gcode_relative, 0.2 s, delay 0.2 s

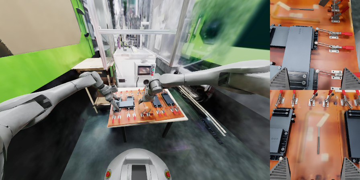R 597 -78 112, 45 7 -89, 16 -99 0, 119. L 571 189 112, 8 -42 -91, -98 -18 0, 119. Base. Camera 49 25 659, 81 0 -58, 0 -100 0

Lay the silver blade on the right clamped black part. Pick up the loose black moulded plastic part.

T1 G91 G1 X0.0 Y0.0 Z0.0 A0.0 B0.0 C0.0 S118.0
M100 (base) 8.3 4.2 -0.3
